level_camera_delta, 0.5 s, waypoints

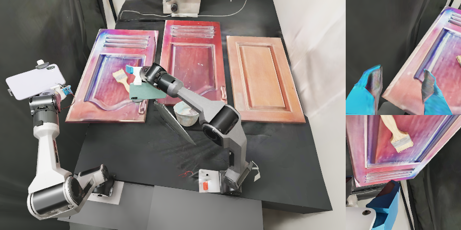R -171 680 618, -41 64 65, -91 -31 -27, 61. L -483 675 494, -37 64 68, 88 -1 48, 58. Camera 883, -1 88 48, 100 1 0

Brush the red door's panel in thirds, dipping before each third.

R436574508513472470495 L500500500500500500501
